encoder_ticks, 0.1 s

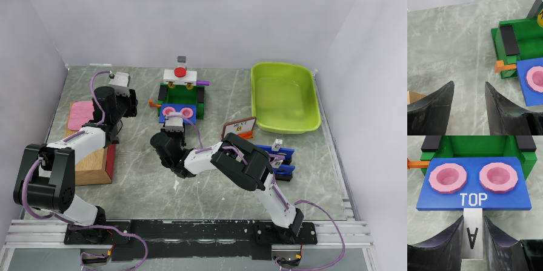R joints 61 130 72 35 61 19, 378 68 66, 98 -5 -18, -5 -100 2, 22. L joints -9 87 44 23 2 1, 438 234 149, 92 -18 -35, -19 -98 0, 41. Camera -178 0 946, 51 -3 -86, -1 -100 4
2739,3529,2867,2452,2745,2261,22,1949,3040,2546,2310,2076,2062,41

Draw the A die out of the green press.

2789,3444,2813,2358,2790,2333,0,1949,3040,2546,2310,2076,2062,40
